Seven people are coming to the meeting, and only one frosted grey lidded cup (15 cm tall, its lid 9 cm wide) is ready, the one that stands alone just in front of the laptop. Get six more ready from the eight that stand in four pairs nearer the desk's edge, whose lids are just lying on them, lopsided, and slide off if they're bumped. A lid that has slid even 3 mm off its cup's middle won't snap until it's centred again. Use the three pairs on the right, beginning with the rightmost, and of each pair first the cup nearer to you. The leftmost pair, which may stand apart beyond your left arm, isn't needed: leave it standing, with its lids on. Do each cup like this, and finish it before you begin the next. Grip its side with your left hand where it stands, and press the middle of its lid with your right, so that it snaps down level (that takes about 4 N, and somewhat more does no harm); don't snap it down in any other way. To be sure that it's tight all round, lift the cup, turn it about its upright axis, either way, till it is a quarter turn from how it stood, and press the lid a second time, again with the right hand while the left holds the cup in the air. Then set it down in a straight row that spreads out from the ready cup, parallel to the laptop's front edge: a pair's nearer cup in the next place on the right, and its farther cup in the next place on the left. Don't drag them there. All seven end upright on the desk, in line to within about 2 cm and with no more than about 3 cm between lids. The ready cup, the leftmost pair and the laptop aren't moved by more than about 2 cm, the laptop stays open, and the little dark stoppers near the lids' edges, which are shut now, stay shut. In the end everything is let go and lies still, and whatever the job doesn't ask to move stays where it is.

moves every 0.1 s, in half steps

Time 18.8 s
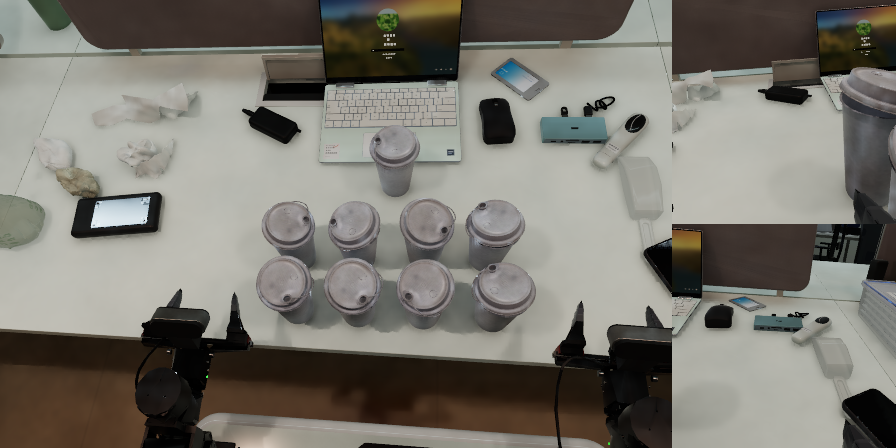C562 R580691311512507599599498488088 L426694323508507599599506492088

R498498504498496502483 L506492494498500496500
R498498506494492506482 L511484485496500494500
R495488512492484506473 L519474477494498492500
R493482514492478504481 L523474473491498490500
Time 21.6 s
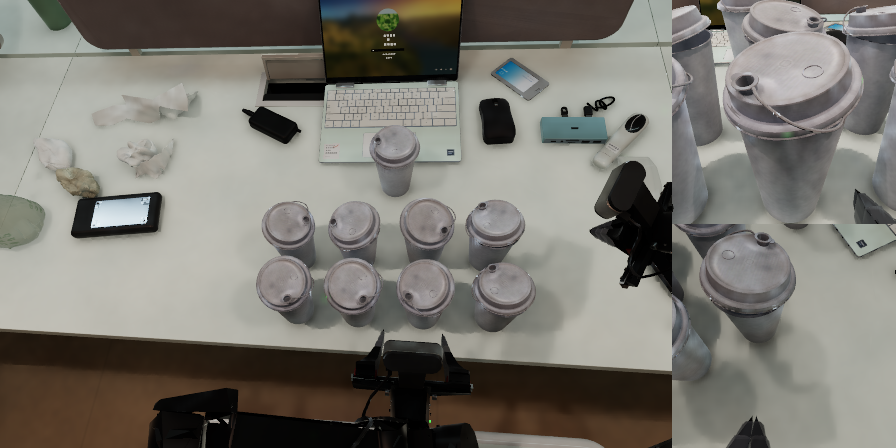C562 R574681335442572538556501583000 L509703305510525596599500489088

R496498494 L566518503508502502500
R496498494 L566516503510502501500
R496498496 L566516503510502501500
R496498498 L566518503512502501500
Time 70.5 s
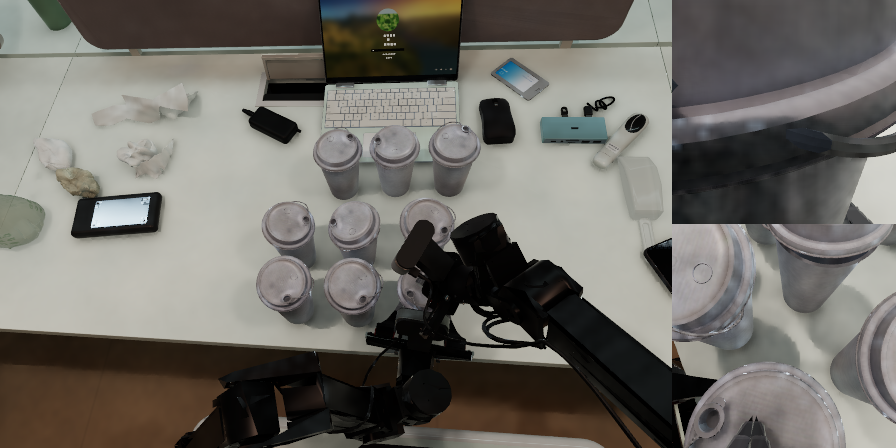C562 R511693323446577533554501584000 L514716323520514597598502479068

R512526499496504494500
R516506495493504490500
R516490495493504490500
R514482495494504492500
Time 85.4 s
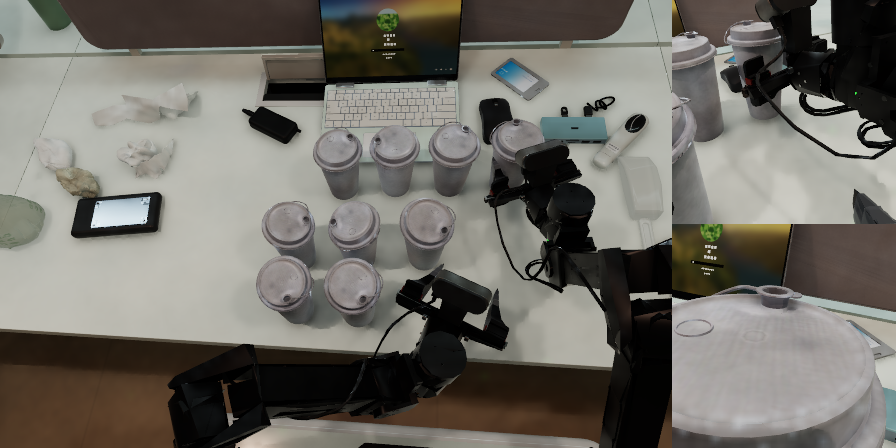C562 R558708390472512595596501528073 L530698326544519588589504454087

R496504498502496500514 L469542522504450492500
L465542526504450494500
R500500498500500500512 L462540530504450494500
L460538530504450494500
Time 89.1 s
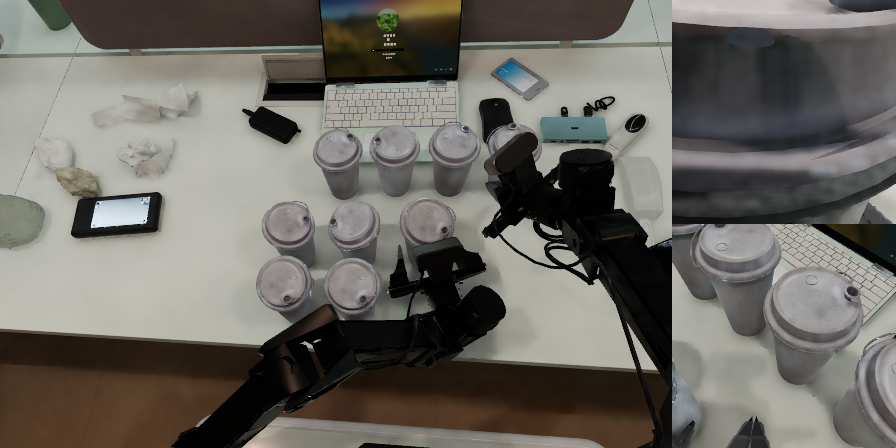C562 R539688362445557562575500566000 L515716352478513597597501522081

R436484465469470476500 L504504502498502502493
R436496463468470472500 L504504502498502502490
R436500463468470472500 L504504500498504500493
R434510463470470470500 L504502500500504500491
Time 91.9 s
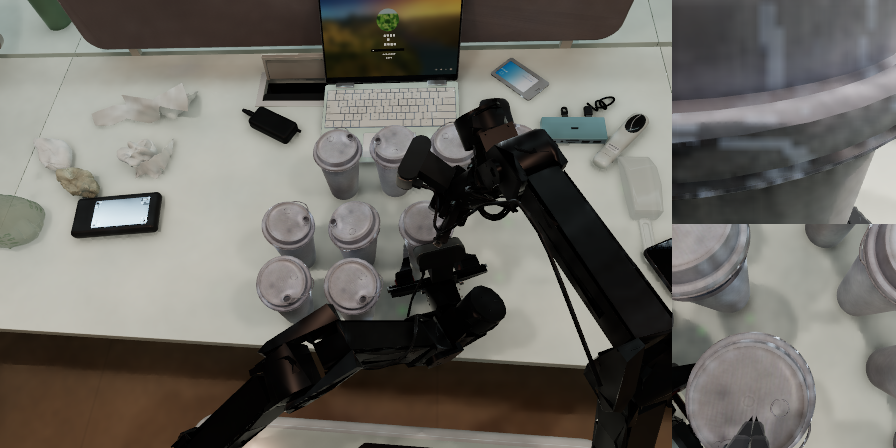C562 R518687351456587522545501589000 L515717352479514597598502521067

R501498490
R499500490
R499500490
R500500492
R500500492
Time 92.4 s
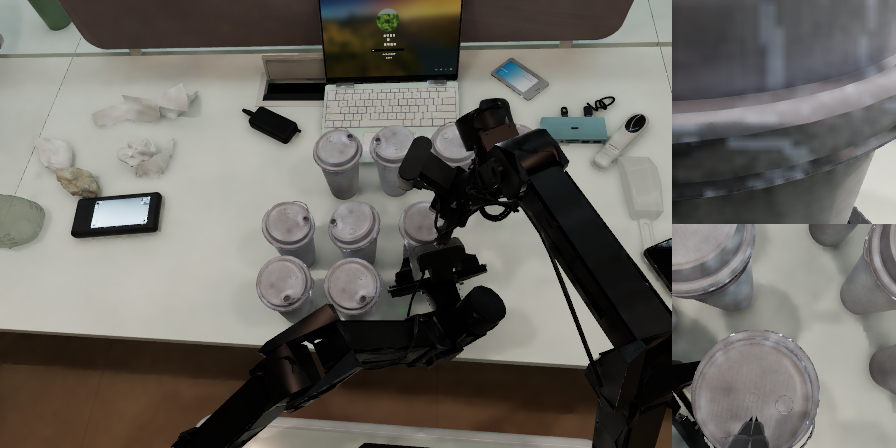C562 R518686350456587521545502589000 L515717352479514597598502521067

R500500496
hold
hold
hold
R500482500 L500488500
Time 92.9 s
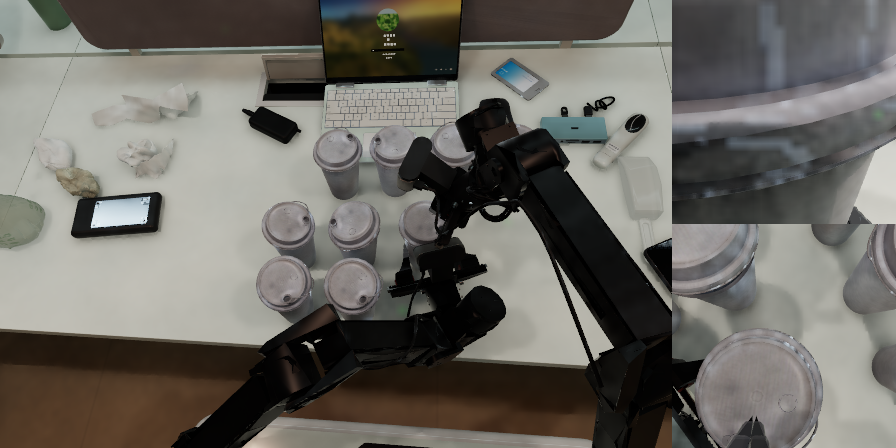C562 R518686350456587520545502589000 L515717352479514597598502521067

R500466500 L500478500
R500458500500502500500 L508464504500508498490
R500462498498504502500 L516456507500516498490
R502462500498508504500 L526448509498528498490
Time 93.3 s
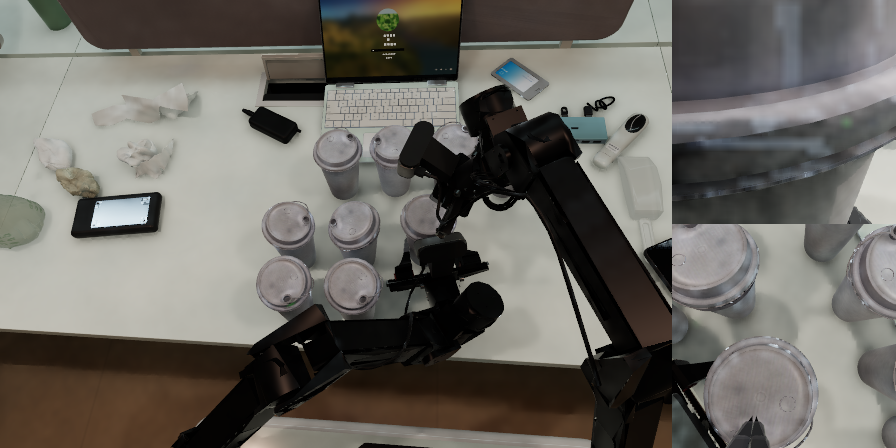C562 R518676350454586523545500589000 L516711352485516598599503515067

R500458502498512504500 L531444510496534496490
R500456502500514506500 L531440510496542496490
R500458502500516506500 L530440508496546498490
R500456502500518508500 L526438505498546498490
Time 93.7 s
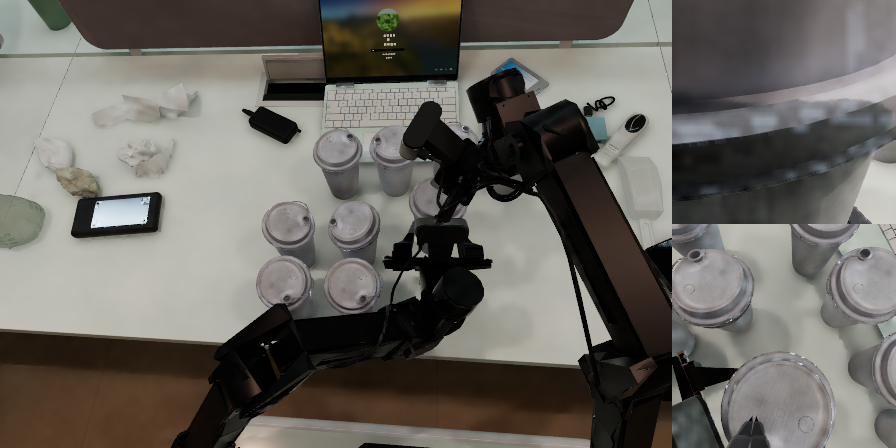C562 R518666351452583528552501585000 L520701354509520597599503490067

R498454504502520508500 L526436501498548498490
R498460504502522508500 L520436499498548498490
R498460504504522508500 L516438497498548498490
R496458504506522508500 L510444495498548500490
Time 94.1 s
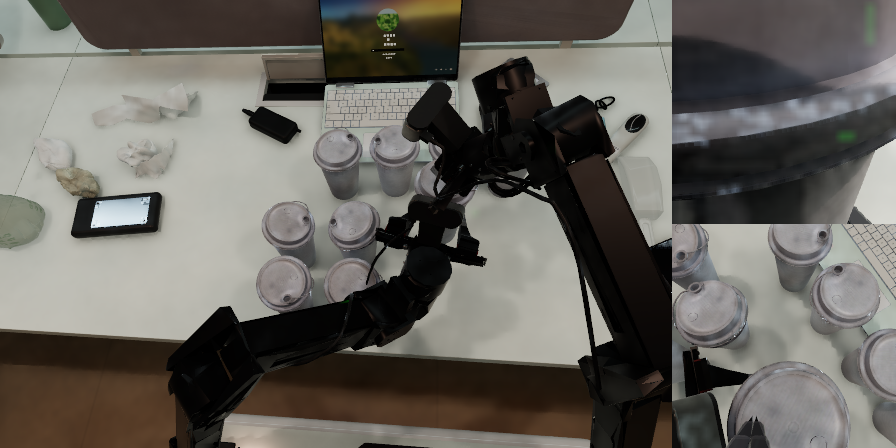C562 R517658351452580536562502579000 L522690354537523590593501462067

R494452504508522508500 L508448494498548500490
R492456506508524508500 L503452490500548500490
R492464504508524508500 L501456488502550498490
R492470504508524508500 L497462486502550498490
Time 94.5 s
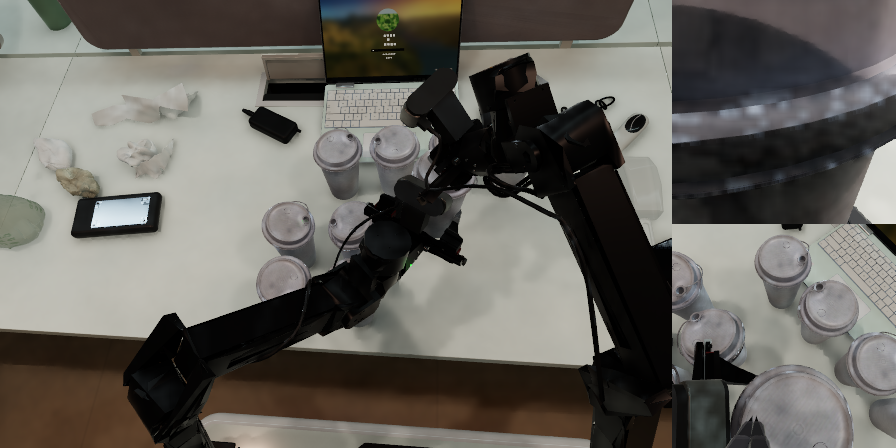C562 R516651351453576545571502571000 L521683353561525575578500437067

R490470505508524508500 L493466486504550498490
R488476505508522508500 L489472485506550496490
R488482505508522506500 L487476485506550494490
R488488505508520506500 L487480485506548492490
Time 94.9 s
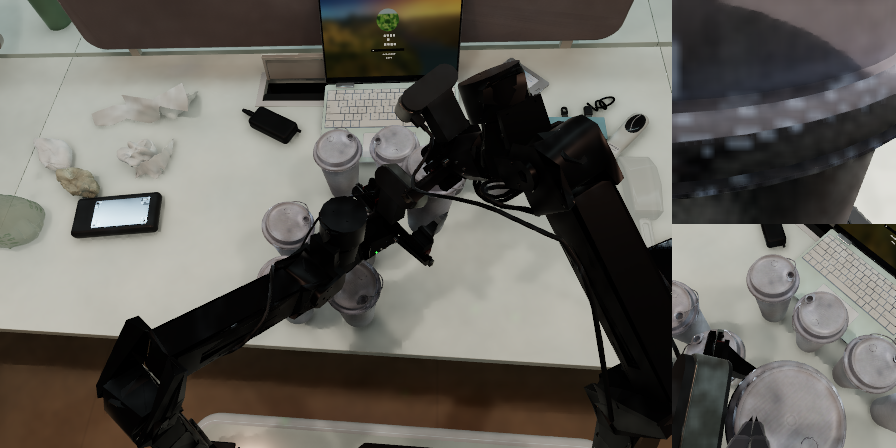C562 R513647350456572553578501562000 L517679352580523555557498418067

R488492505508518504500 L489480485508546492490
R492494506506514504500 L495482486508534494490
R494498506506512504500 L497484486508530494490
R494502506504512502500 L497486490508530492490
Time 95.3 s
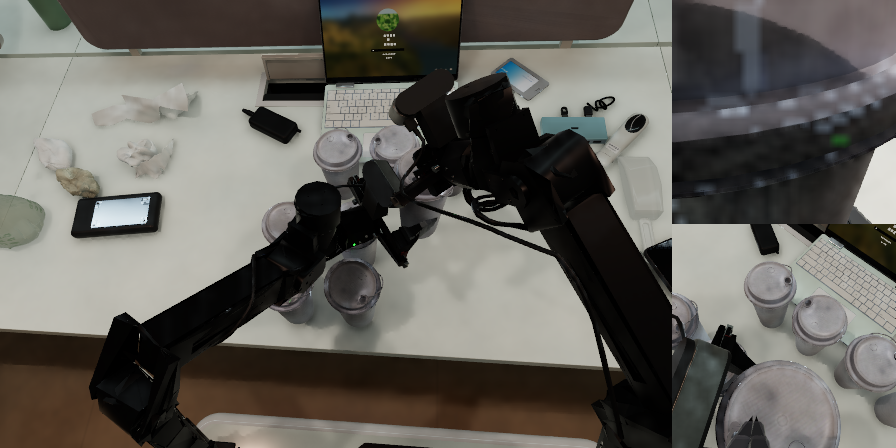C562 R511647349458571557582502558000 L514678350590520538540497408067

R494502508506512502500 L496486492506530492490
R492506504506510502500 L496488494506528494490
R494508506506510502500 L496486492508530494490
R498502508504508502500 L500492494506522494490
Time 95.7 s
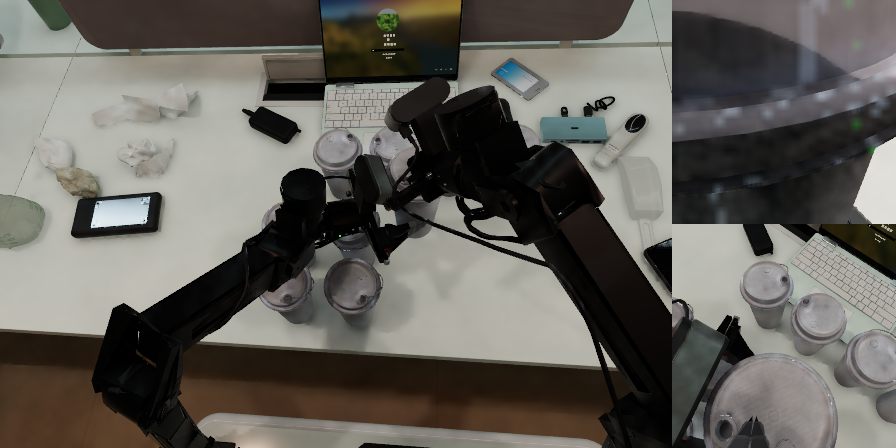C562 R510649349461570560584501554000 L512678349596517524525496403067

R500498508504506502500 L502494494504512496490
R500498508 L506492496504506498490
R500496508 L506490498504504498490
R500496508 L506490498504504498490
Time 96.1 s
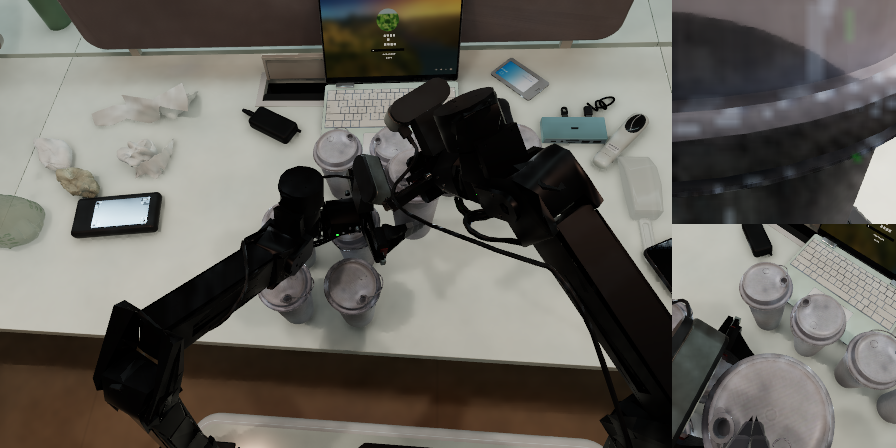C562 R510649349461570560584501554000 L512678349596517522523496403067

R500498508 L506490498504504496490
R500498506 L504492500
L502496500
hold
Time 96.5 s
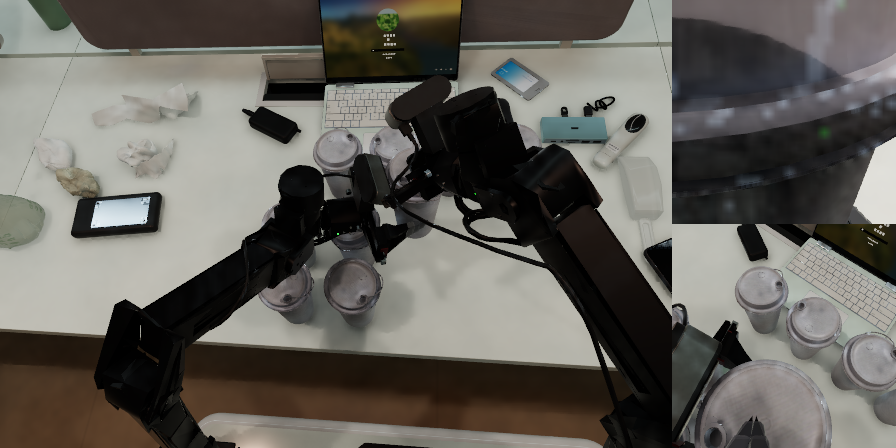C562 R510648350461569562585501552000 L513677349597515521521497402067

hold
hold
hold
hold
R500514504
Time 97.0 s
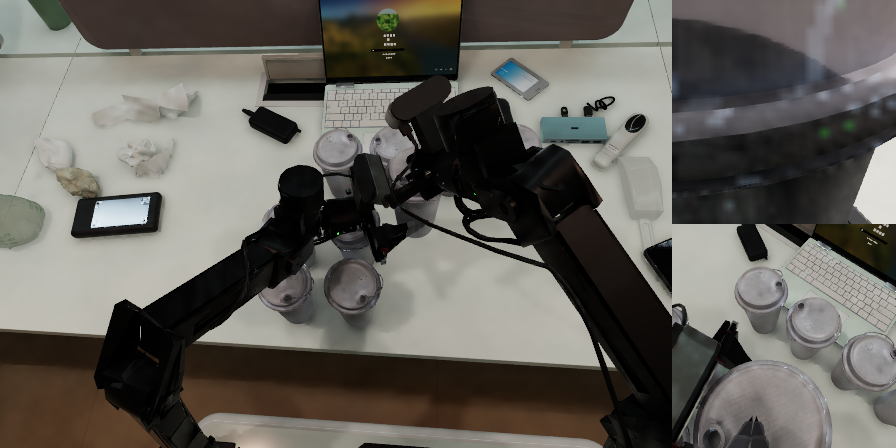C562 R510649350462569562585501552000 L513677349597515521521497402067

R501528510
R500534508
R500530506
R500526502
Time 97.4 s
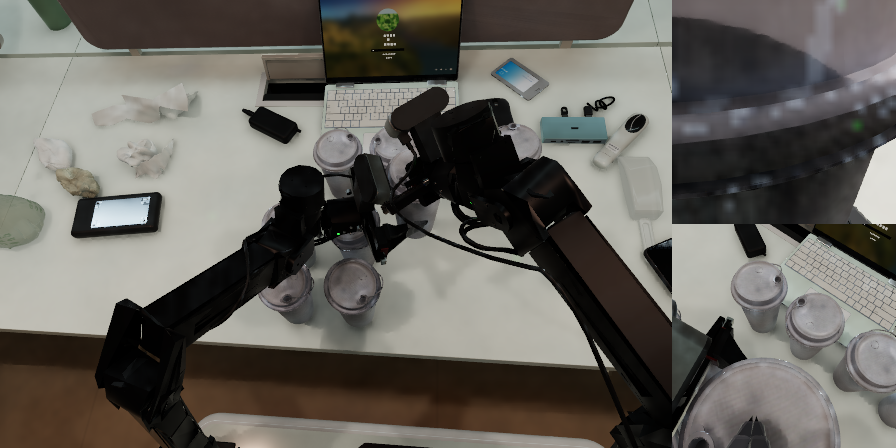C562 R510654351461568563585501552000 L513677349597515521522496402067

R500532500 L500496500
R502530498 L500494500
R502524496494498496500 L502490500
R504522494492498496500 L502488498
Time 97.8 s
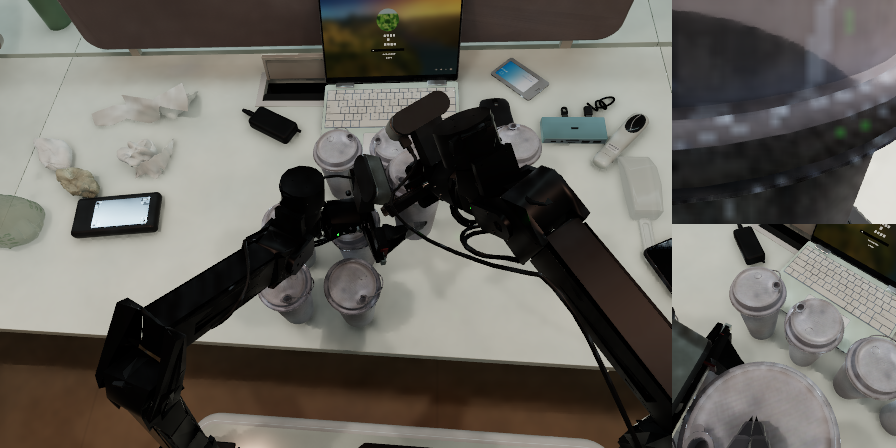C562 R510655351460565564585500552000 L512679349596517521522495403067

R504522494492498494500 L502488498
R504506494492498494500 L502490498
R504492494492500494500 L502490498
R504472496494500496500 L494484506
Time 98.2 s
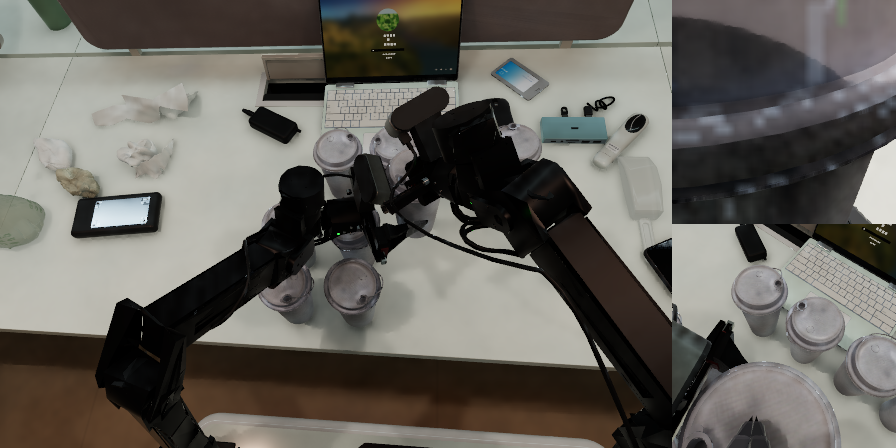C562 R510653351461567563585501552000 L513676349597514521521498402067

R504456496 L485478515500498502490
R504452492 L469480524496496504490
R503456490498496498500 L460488532492494506490
R503466488498494498500 L446500537490494507490
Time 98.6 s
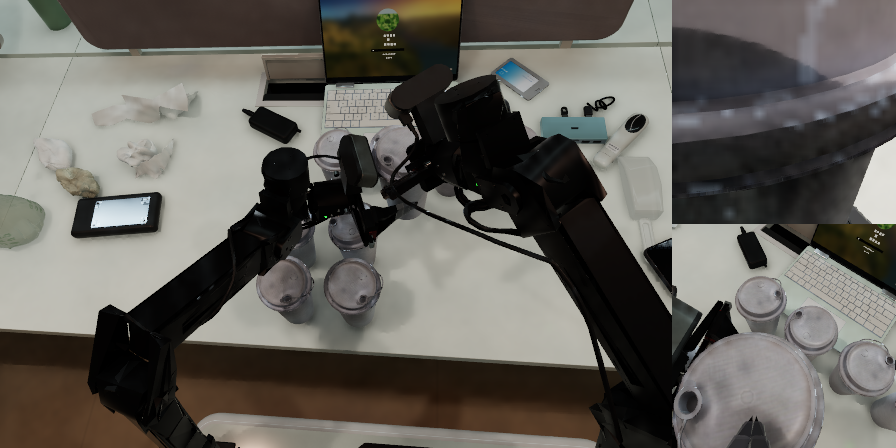C562 R510644350461568562585501553000 L508668354597512522522501402067

R503474484498494498500 L440506537488494507490
R505484482498492498500 L432512536488494507490
R503490482498490498500 L432516536488494507490
R503500480498490500500 L430522534490494507490
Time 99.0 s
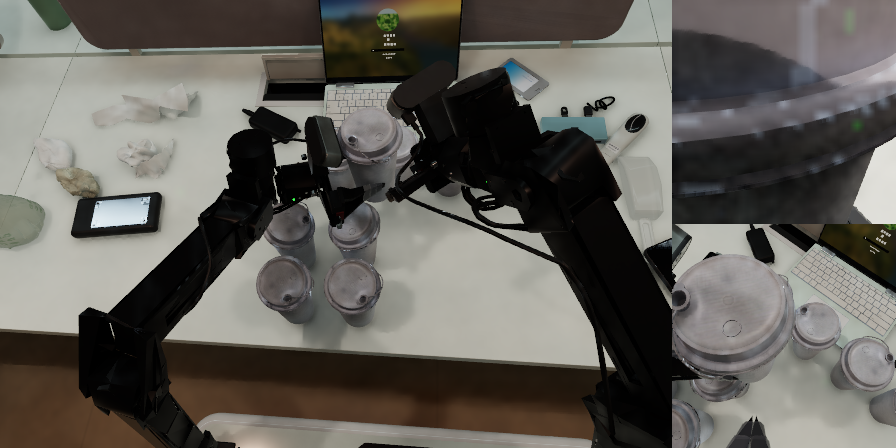C562 R511642347459570559583501556000 L496666361596513525525501403067

R503504478500490500500 L430526534490494505490
R501506478502488500500 L430532534488494505490
R499504480504486502500 L430534536488494505490
R499512480504486502500 L430540536486492505490
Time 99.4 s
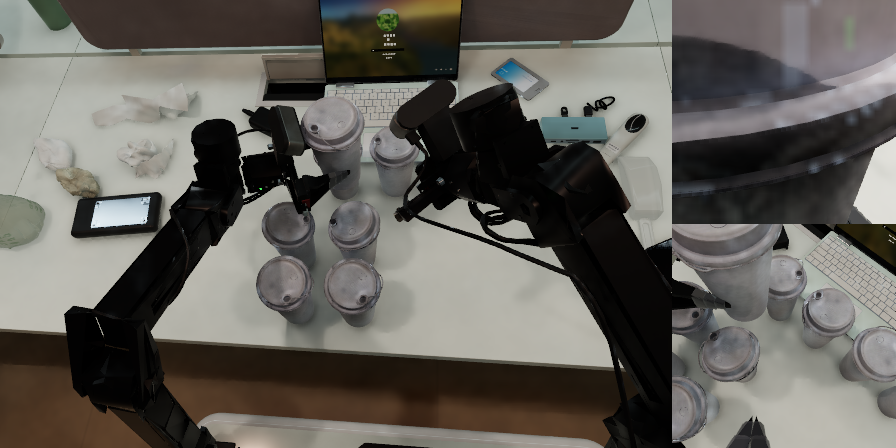C562 R512645342456571555579501561000 L482666367595513528528502404067

R501518480504486502500 L430544534486492505490
R499520478504486502500 L432546534486492503490
R499522478504486502500 L434548534488492503490
R499526478504486502500 L436552535488490503490
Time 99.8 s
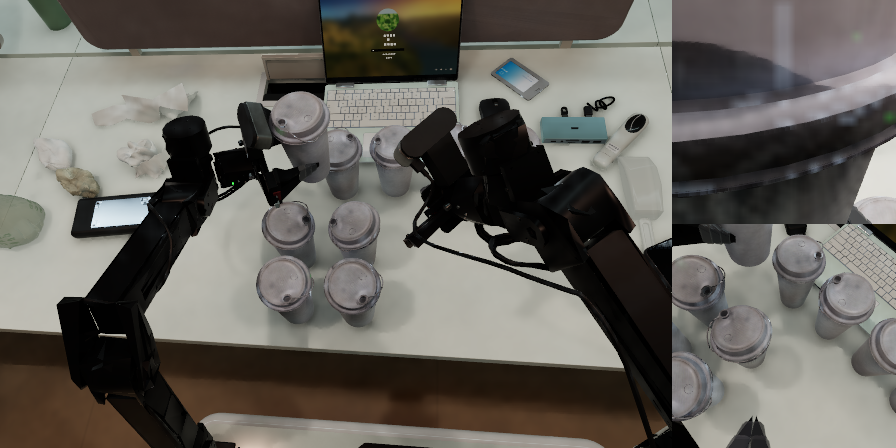C562 R512652337453572551574501567000 L470670374594514532532502405067

R499528478504486502500 L438554537488490503490
R497530480504486502500 L442560539486490501490
R497532480504486502500 L444564539486490501490
R497534480502486502500 L452570541488488501490
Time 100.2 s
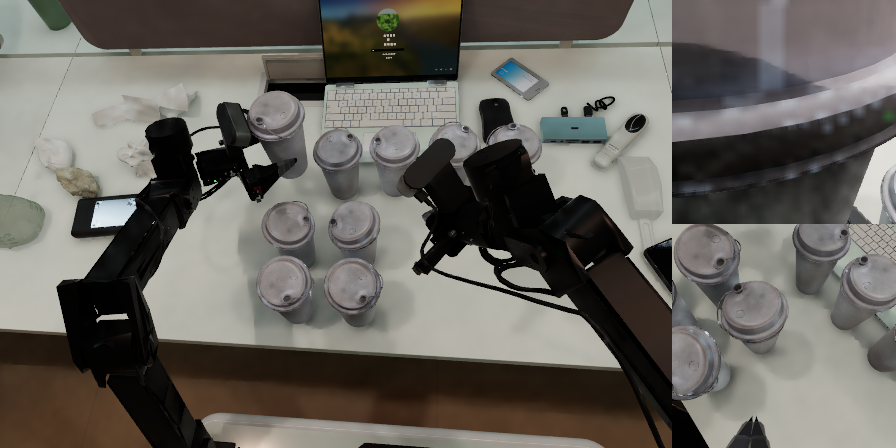C562 R513661333450573546569502572000 L459677381591514538538501407067

R497532480502486502500 L458570542490488499490
R497532480504486504500 L466576542490486499490
R497532482504486504500 L468580544490486499490
R497530484504486502500 L476586541490484499490
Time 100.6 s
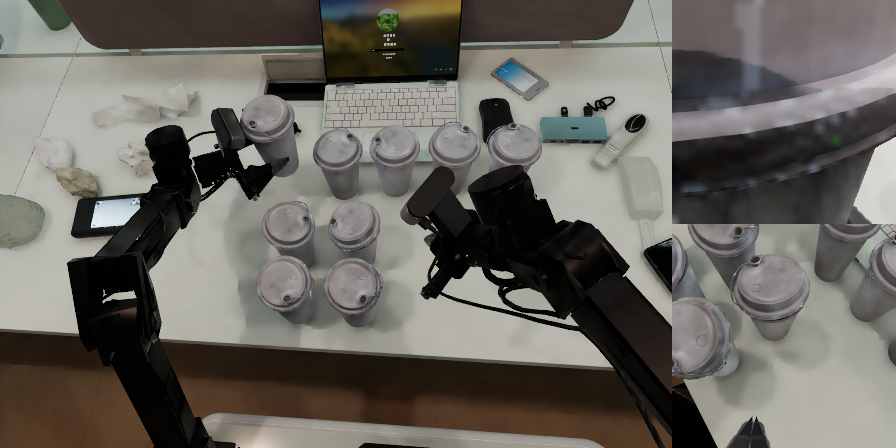C562 R513669328447574542564502577000 L454688389589513543543502410067

R497528484504486502500 L480592537488482499490
R497526484504488502500 L488592531490482499490
R495522486504490502500 L493592526490482499490
R496510494504492504500 L495568516490486499490
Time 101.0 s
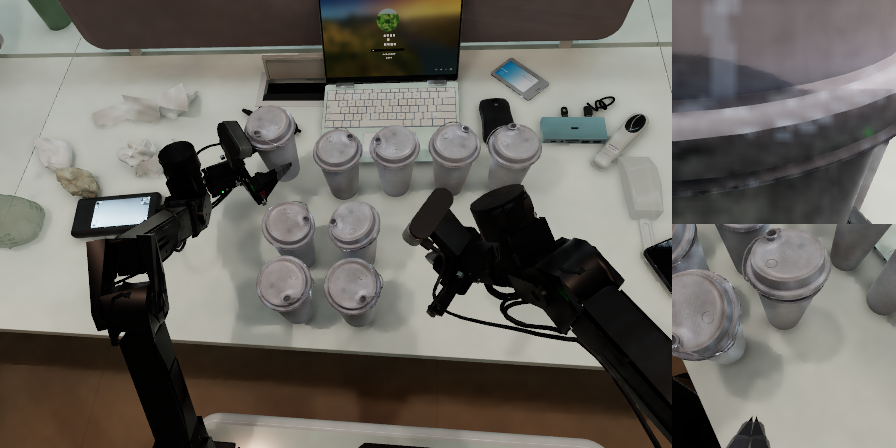C562 R514676325445574539559502580000 L452700394585513551551501414067

R496506496504492504500 L497562510488488499490
R494506494504492504500 L498560508490490499490
R496506494502494502500 L496566506488490499490
R496504496 L496562502486492499490
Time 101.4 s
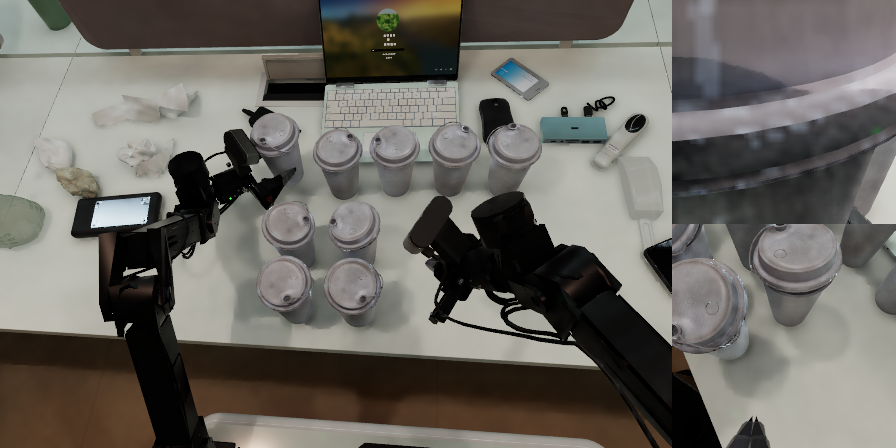C562 R514679324444574537557502582000 L453707395584512554554502416067

R496502496502494502500 L496552500488494499490
R494502496502494502500 L496548498488496499490
R494496498504496504500 L496546498488496501490
R496494500 L496544500488496501490
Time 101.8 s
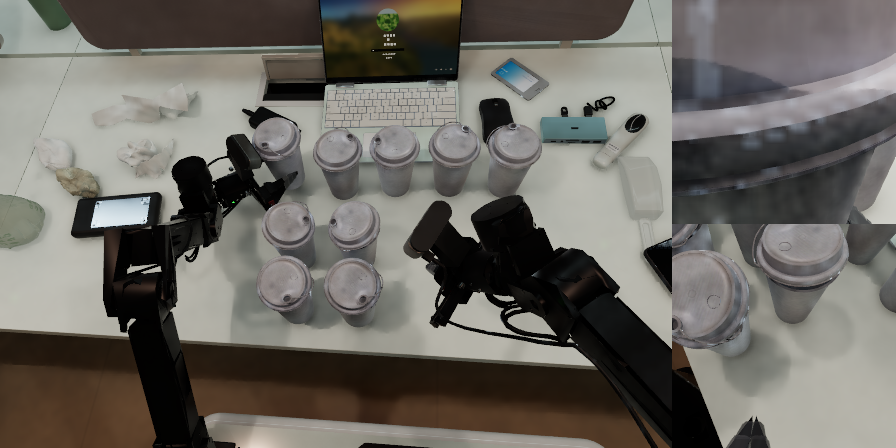C562 R514680323444574537556502583000 L453710395583512554554502416067

R496490500 L494544500488494499490
R494492500 L494544500488494499490
R494492500 L492542502488494501490
R496494502 L492542500486494501490
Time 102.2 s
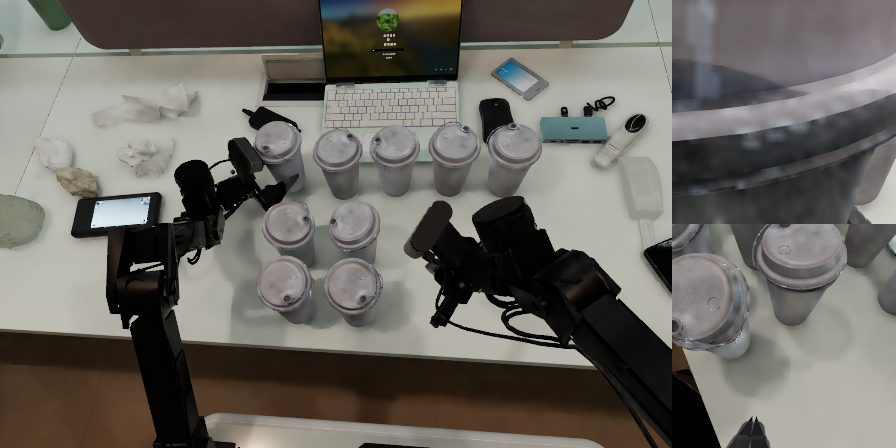C562 R514680323444574537556501583000 L453713396583512554554502416067

R496494500 L494536500486494501490
R496494500 L494530500488494501490
L494530498488494499490
L494530498488496499490
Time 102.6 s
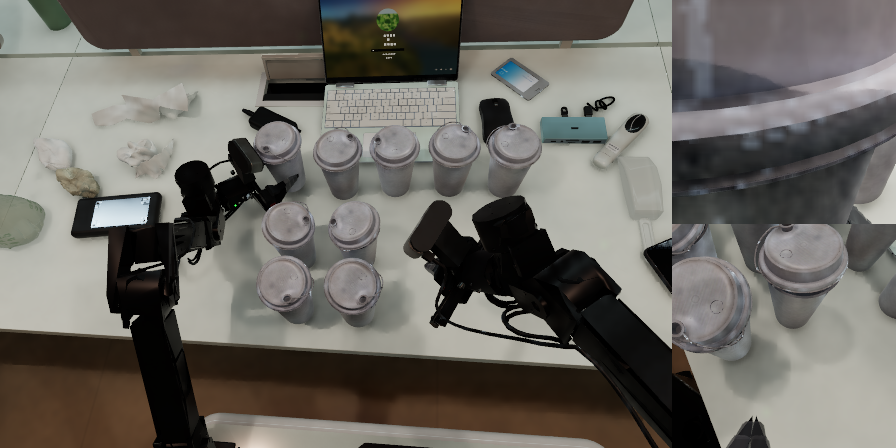C562 R513679323443573537556501583000 L452713396583512555555502417067

L494530498486496501490
L498524498488496501490
L498516498494498500490
L498506498
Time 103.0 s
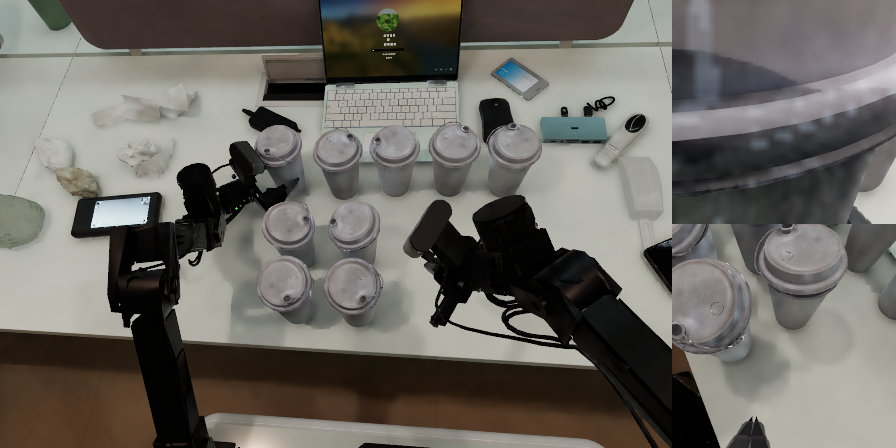C562 R513679323443573537556501583000 L452716396582515556556498418067

hold
hold
L500502500498500500514
L500502498498500500508
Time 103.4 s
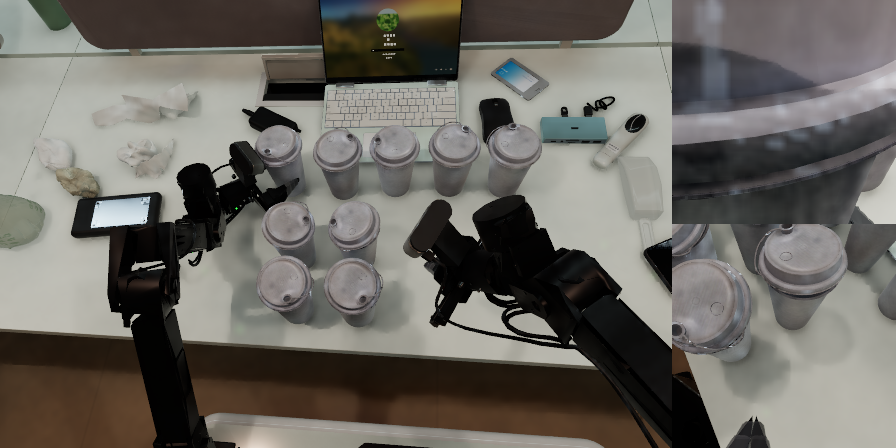C562 R513679323443573537556501583000 L452717395582515556556497418073

L500502498498500500519
L500500500500500500513
L490496493500500500508
L479494487
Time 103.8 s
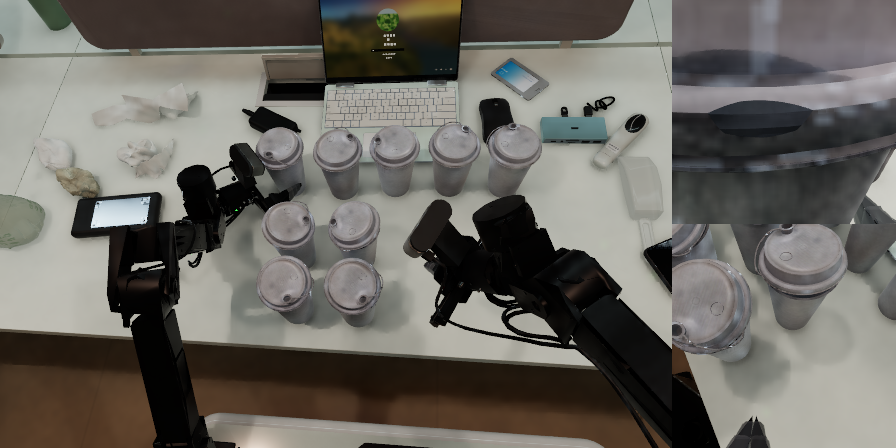C562 R513679323443573537556501583000 L451718394582516555557496418087

L461490476
L452482468
L454460464
L462442464502500502500
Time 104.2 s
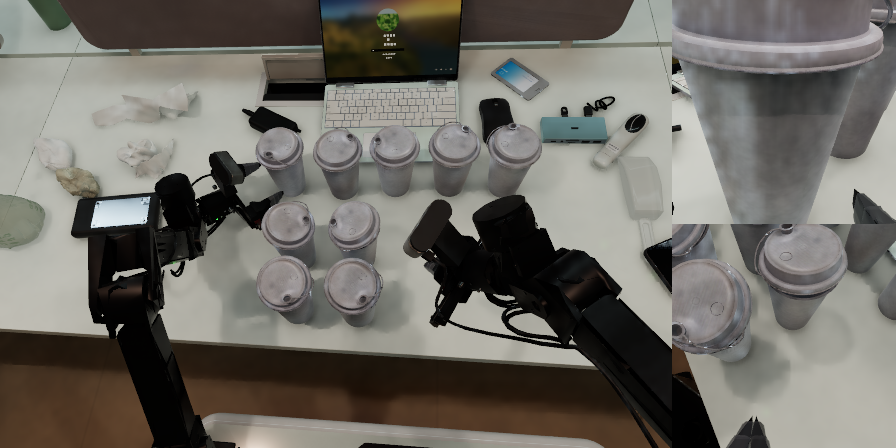C562 R513679323443573537556501583000 L442714389581516556557496418087

L476426465
L484426467502498502500
L491444474
L495444474498496502500
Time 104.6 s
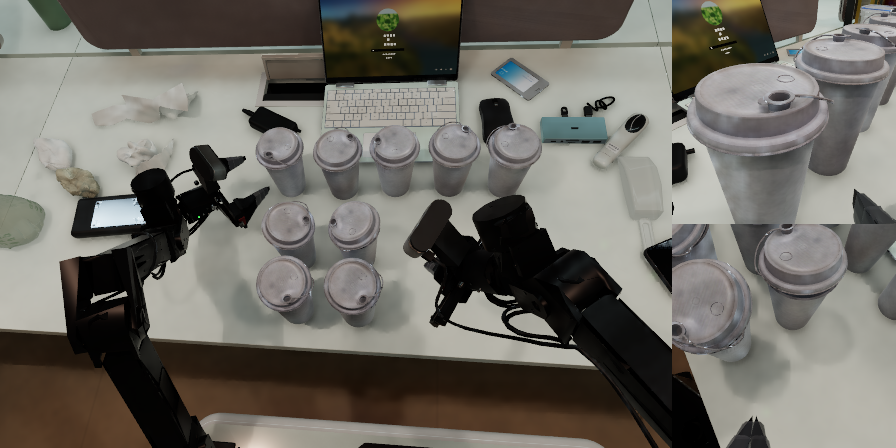C562 R513679323443573537556501583000 L439701384580516557559497419087

L496438470496494502500
L499438474498494502500
L504442470500492502500
L510446463498490500500
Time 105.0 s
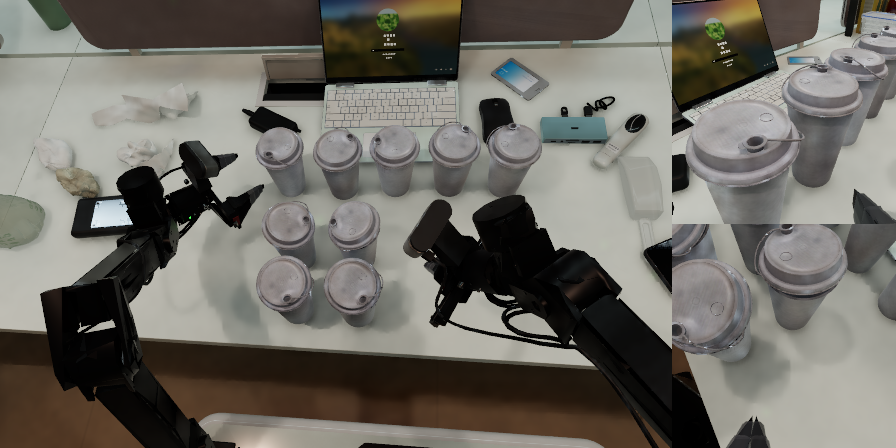C562 R513679323443573537556501583000 L440690378578517560562498421087

L511452471498492500500
L518456469498490500500
L526462459496486500500
L535460450500484500500
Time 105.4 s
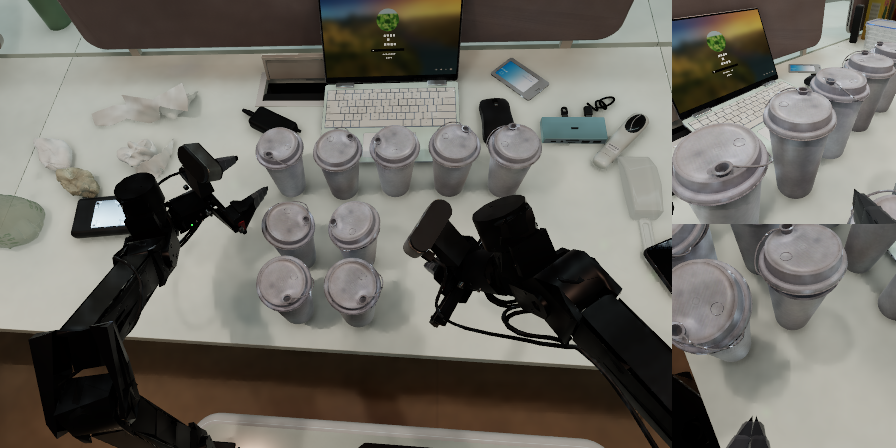C562 R513679323443573537556501583000 L444682370574518565566498425087

L537464448502482498500
L539474448500480498500
L539474450502480498500
L537480448504480498500
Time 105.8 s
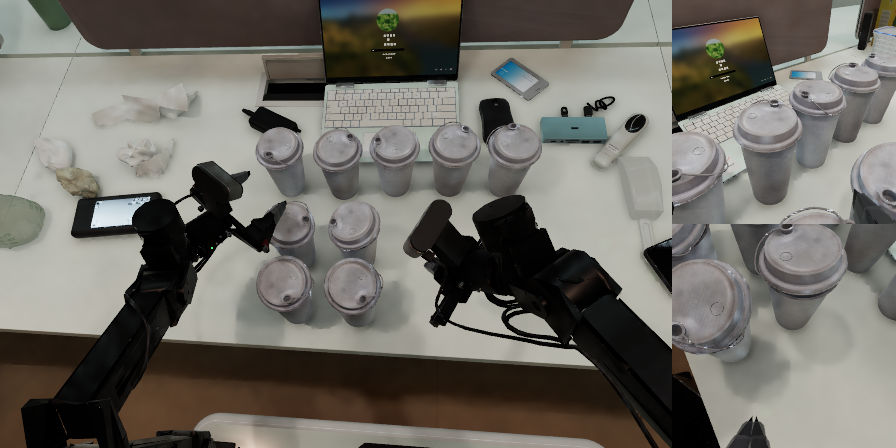C562 R513679323443573537556501583000 L453677359567518572573498432087

L537486448502478498500
L535488448504478498500
L535490446502478498500
L533496444502478498500
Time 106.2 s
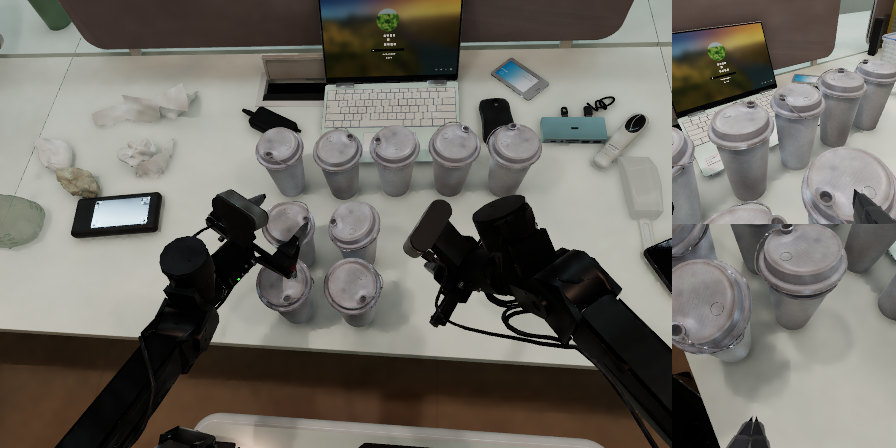C562 R513679323443573537556501583000 L462676347559516579580499440087

L531498444502478498500
L529504444502478498500
L529506444500476498500
L527508444500476498500
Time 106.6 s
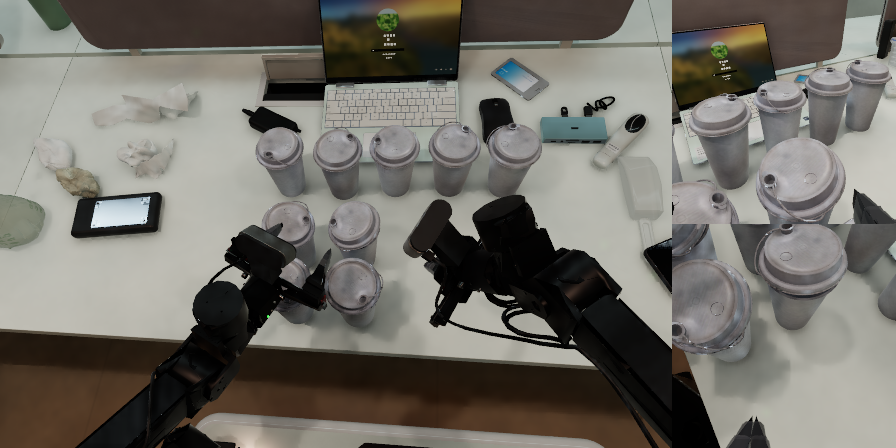C562 R513679323443573537556501583000 L470676335551515585586500449087

L525510445502476498500
L523514445502476498500
L523514445502476498500
L519516447502476496500
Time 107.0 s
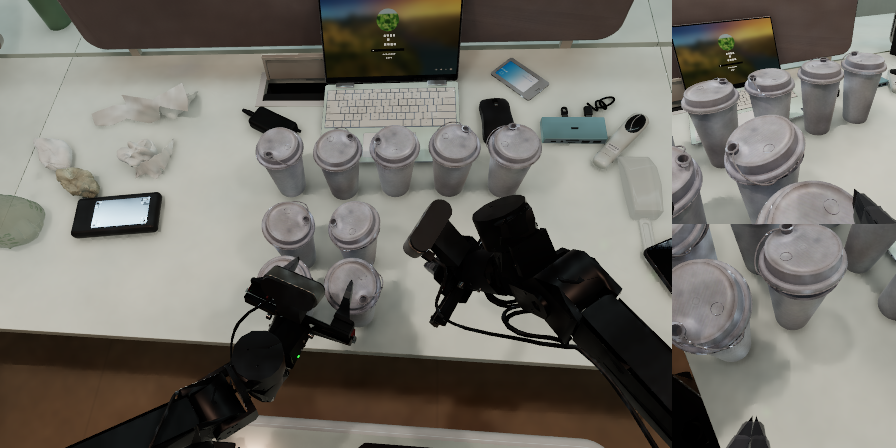C562 R513679323443573537556501583000 L476680323541515590591502458087

L519522447502476496500
L515534451502478496500
L514540455502478494500
L508550466502478494500
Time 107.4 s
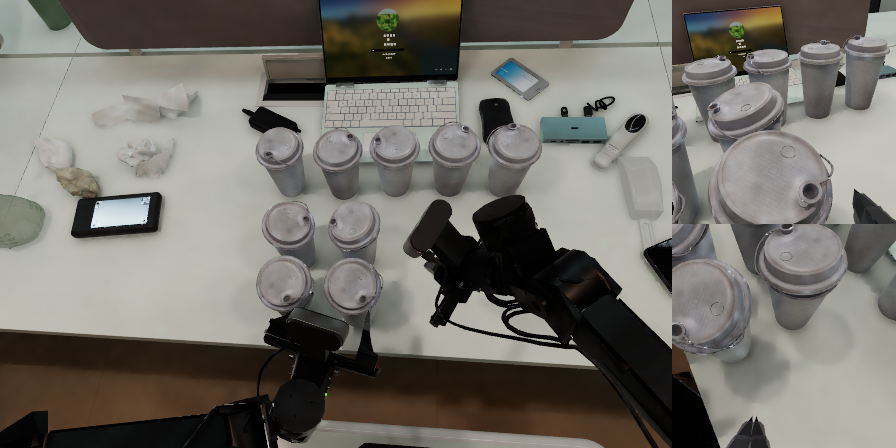C562 R513679323443573537556501583000 L481688313532514594594504467087

L507556472502480494500
L501562484502480494500
L500560492500482494500
L496536498500488492500
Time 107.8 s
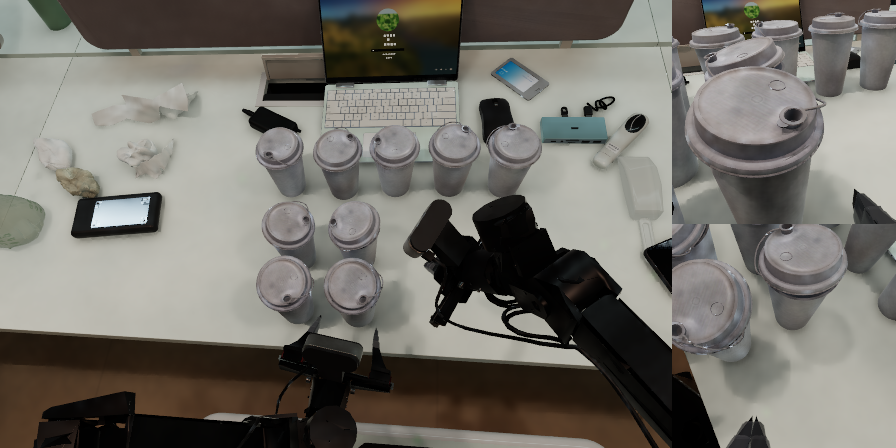C562 R513679323443573537556501583000 L483700309523515596597504476087

L494530500502490492500
L494532502502490494500
L496534500502492498500
L496526500502492496500
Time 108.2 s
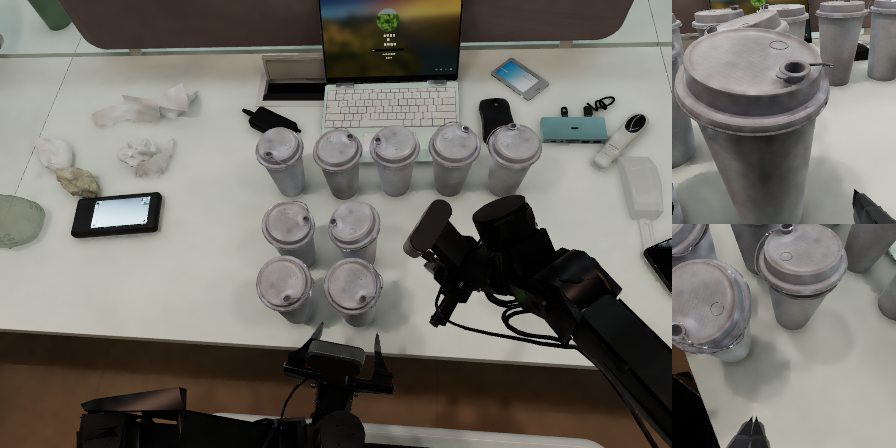C562 R513679323443573537556501583000 L483707309520514597598503479087

L494512502502494496500
L494510502500494496500
L494512502500494498500
L494516502500494498500
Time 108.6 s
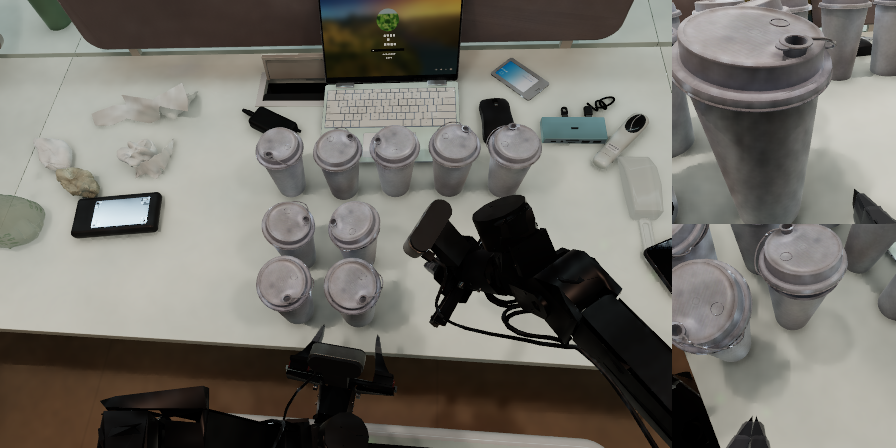C562 R513679323443573537556501583000 L483710309520515597598502480087

L494512502502494498500
L494510504502494498500
L494512504502494498500
L492508502
